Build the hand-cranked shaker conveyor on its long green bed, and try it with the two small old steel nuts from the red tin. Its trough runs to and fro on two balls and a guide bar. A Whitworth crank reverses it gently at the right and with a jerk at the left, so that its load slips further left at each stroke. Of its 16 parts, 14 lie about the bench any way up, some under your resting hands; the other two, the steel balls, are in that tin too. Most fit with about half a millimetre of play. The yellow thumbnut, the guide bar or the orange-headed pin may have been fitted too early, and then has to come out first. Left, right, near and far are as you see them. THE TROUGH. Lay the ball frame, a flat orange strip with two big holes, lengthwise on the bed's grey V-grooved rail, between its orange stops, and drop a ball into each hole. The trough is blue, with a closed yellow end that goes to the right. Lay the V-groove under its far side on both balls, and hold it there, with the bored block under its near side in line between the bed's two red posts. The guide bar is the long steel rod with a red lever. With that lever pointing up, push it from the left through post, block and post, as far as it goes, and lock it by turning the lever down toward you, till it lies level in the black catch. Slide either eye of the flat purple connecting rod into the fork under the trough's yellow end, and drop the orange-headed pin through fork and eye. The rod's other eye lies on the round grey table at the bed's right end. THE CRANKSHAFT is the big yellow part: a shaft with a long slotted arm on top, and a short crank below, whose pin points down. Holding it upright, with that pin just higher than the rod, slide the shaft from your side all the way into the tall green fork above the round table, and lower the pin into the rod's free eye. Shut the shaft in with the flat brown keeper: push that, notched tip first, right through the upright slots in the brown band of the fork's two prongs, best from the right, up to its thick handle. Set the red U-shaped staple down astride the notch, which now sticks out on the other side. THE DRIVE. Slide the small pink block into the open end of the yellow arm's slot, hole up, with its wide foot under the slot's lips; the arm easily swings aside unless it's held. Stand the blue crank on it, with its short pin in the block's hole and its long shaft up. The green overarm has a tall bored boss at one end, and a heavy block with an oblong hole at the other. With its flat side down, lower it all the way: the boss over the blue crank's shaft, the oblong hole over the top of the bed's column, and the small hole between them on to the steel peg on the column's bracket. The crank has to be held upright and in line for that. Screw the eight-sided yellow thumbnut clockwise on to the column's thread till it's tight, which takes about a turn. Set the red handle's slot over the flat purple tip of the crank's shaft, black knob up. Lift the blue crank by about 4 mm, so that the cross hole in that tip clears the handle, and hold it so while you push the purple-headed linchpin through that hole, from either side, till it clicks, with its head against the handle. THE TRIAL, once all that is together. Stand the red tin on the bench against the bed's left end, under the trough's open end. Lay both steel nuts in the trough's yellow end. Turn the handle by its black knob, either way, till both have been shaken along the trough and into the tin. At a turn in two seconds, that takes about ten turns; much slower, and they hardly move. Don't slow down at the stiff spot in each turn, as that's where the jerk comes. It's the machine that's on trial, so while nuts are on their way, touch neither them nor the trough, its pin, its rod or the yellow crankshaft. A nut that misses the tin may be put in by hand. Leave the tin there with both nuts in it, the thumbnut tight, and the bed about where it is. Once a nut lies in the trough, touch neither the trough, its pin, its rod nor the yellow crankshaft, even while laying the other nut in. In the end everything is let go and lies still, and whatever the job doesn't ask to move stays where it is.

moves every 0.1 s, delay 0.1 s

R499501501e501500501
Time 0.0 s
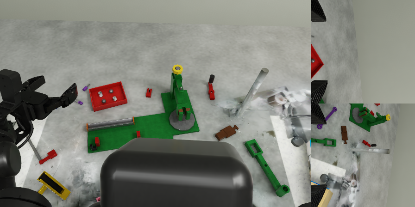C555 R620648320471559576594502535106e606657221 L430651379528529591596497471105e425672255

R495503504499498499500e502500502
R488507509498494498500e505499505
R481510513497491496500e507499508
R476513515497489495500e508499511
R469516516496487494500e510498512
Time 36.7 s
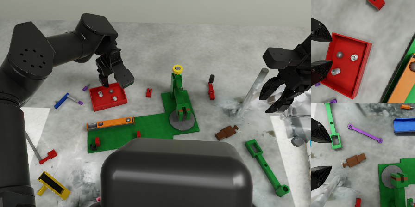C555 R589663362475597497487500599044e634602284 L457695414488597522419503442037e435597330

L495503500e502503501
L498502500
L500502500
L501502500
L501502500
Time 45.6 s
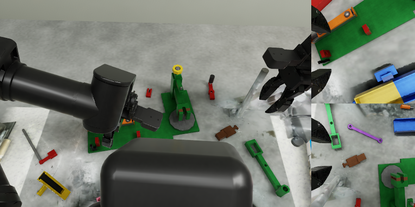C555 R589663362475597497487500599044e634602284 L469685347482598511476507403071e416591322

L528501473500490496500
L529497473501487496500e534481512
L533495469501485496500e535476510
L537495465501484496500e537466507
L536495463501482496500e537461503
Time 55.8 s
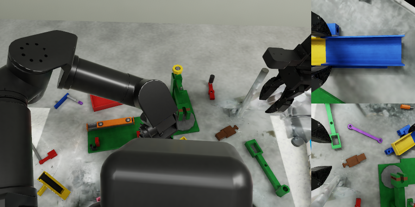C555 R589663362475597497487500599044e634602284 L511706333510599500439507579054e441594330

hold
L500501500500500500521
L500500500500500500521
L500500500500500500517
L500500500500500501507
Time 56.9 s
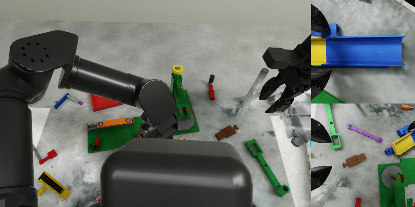C555 R589663362475597497487500599044e634602284 L511705333509600499439506579073e441593330

L498476501
L499470501e488486496
L500467501e489486495
L501468500
L501480501
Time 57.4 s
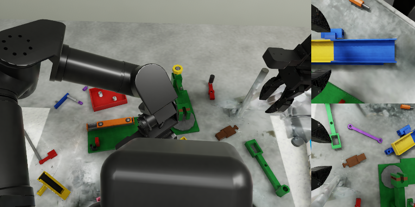C555 R589663362475597497487500599044e634602284 L510693333509600499439506579073e438588329

L501493502
hold
hold
L501500500500499499500e497501499
L503499503500496498500e496500499
L505499506499491497500e496499499
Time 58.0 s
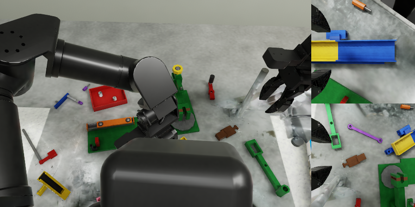C555 R589663362475597497487500599044e634602284 L510690334510599500438506578073e437586328

L506500511499486497500e496497498
L505499519500481497500e496496498
L504499526500477496500e495495497
L500499532500474496500e494495497
L495500539500470497500e493494497
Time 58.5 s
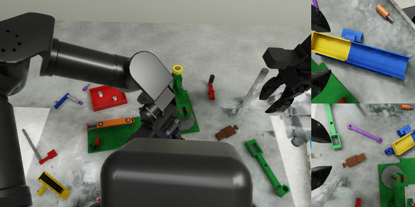C555 R589663362475597497487500599044e634602284 L514689341517599502418513555073e435584328

L488500545501467498500e493494496
L478500550502464500500e492493496
L467501553502462501500e492493496
L457501554502461502500e492493495
L445502552503460504500e491493495
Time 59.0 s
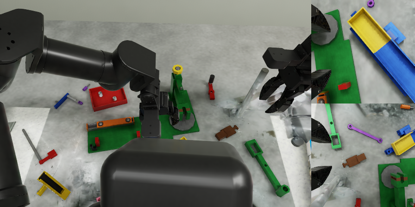C555 R589663362475597497487500599044e634602284 L506689365514598513401515496073e432581326

L436501546503459505500e491493495
L427501538502459506500e491493494
L421499530502460507500e492493494
L419498521501461508500e492494495
L420497510500463509500e493495495
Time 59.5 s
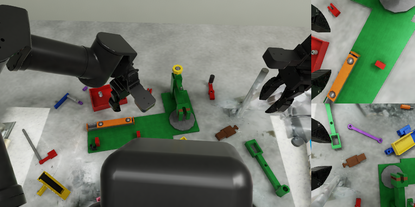C555 R589663362475597497487500599044e634602284 L472690385491598519428507431073e428578323

L423496502500466509500e493495495
L430495494500469508500e493495495
L438494490500472507500e494495495
L448494487499476507500e495496496
L458494487499481506500e496497497
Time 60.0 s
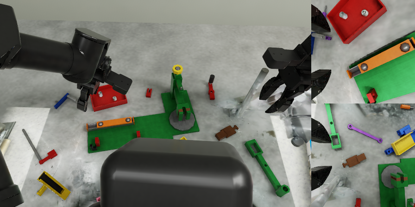C555 R589663362475597497487500599044e634602284 L437688384470595507476499403073e425576321

L470495489500486504500e496498497
L482496494500492502500e497498498
L492498498500497501500e499499499
L497499500
hold
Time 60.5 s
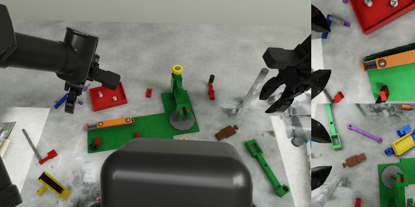C555 R589663362475597497487500599044e634602284 L427687380465594501493498400073e424575321

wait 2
L497501499500498501500e501501501
L492506496500493502500e505506505
L487513490499486505500e511512510
L482518482498480508500e516519514
L481521475497477510500e519524515
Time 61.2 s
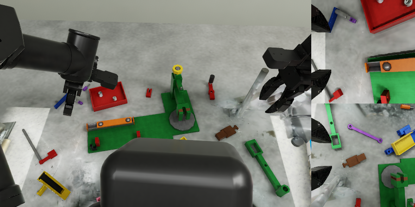C555 R589663362475597497487500599044e634602284 L422689377460592494509498400073e426578323

L482520467496476512500e522527515
L486519459495476514500e523529515
L491515455494477514500e523530513
L497512453493479513500e521529510
L501508458494483512500e519526507
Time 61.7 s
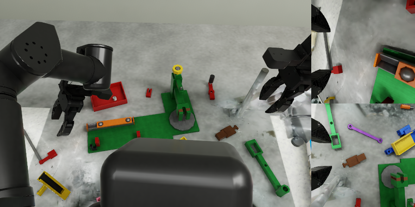C555 R589663362475597497487500599044e634602284 L414697358448579468551498414073e437590329

L504505466494488510500e515521505
L504503479496493506500e509514503
L503502491498497502500e503506501
L501501499
hold
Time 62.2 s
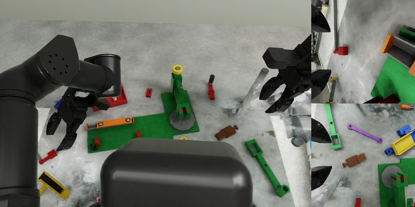C555 R589663362475597497487500599044e634602284 L415698346446570454564499423073e442598331

hold
hold
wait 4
L500500500500500500466
L500500500500500500466
L500500500500500500474
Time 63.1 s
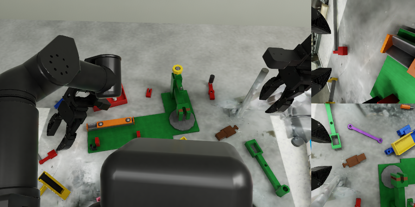C555 R589663362475597497487500599044e634602284 L415699346445570454564499423058e442598331

L500500500500500500490
hold
hold
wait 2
L497510497
L494520494
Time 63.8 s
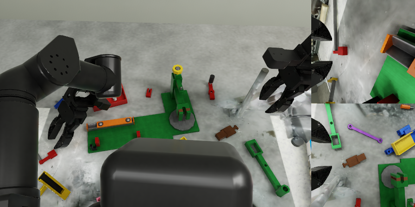C555 R589663362475597497487500599044e634602284 L414699346445570454564500423040e442599331

L491524489
L490523488
L491517489e498506500
L493513490e501502500
L493504498500500501470
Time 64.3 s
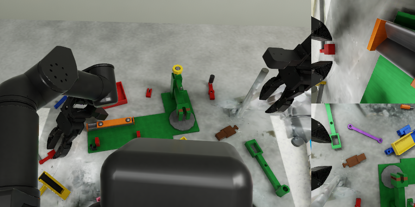C555 R589663362475597497487500599044e634602284 L411709341446570454564499423040e440605331

L497500500500500500470
L499500500500500500477
L499499500500500500489
L499499500500500500489
L499499500500500500489
L499491500
L499483500
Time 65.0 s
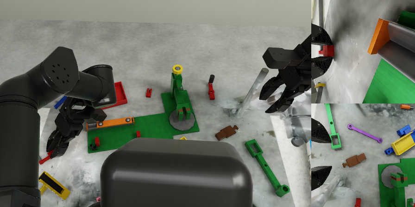C555 R589663362475597497487500599044e634602284 L410710341446570454564499423022e440604331

L499472501
L499466500
L499477501e503476499
L499491500e506488500
L497497501
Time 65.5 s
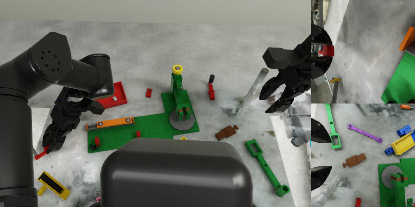C555 R589663362475597497487500599044e634602284 L410699341446571454564498423022e439594330

L498498501
hold
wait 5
L499490500497505494490
L499479500494509489490
L496472499494511487490
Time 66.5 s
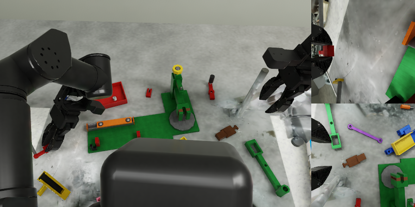C555 R589663362475597497487500599044e634602284 L410697341448572454560493420022e438590329

L495472498494512486490
L496476497494511486490
L496479498494511487490
L496484497494512487490e470479479
L496487497495512487490e466485477
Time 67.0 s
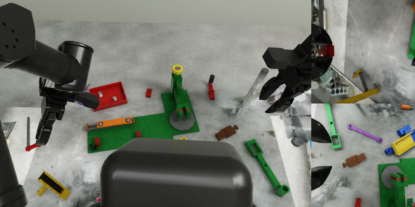C555 R589663362475597497487500599044e634602284 L407684341455578456534469411022e428571320

L499492496495512485490
L499493498496512486490
L496495498496512487490
L497496498496513487490e468501478
L497497497496513487490e465507476
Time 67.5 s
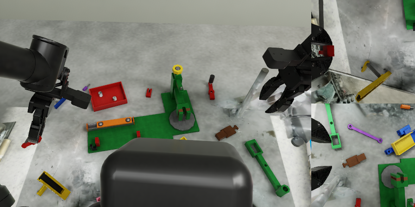C555 R589663362475597497487500599044e634602284 L406681340464583458507458410022e415566311

L500499497496513486490
L500498499497513486490
L497498500498513487490
L496499500498513487490e470519477
L497500499498514487490e469525477
